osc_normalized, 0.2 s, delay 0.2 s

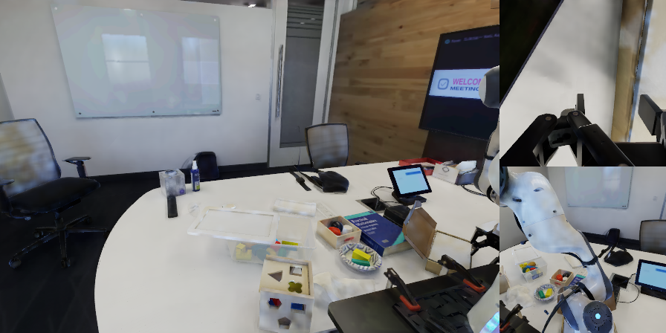R 278 -441 53, 22 14 -97, 83 50 26, 55. Camera -164 604 670, 90 -28 -35, -29 -96 2

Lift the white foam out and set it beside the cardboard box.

[0.001, 0.001, -0.019, 0.000, 0.000, 0.000, -0.25]
